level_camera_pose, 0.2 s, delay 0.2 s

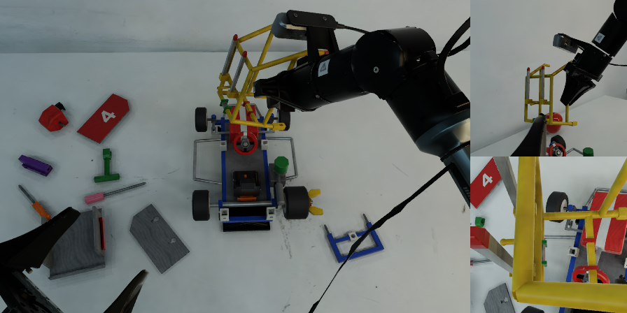R 62 446 382, -43 80 42, 90 34 28, 7. L -128 358 119, 62 -15 77, 79 10 -61, 88. Camera 684, 0 85 53, 100 0 0
R516611346457580542590534528007 L468589280562485577579510439088

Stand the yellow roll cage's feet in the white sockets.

R503607333438573530577548543000 L468589280562485577579510439089
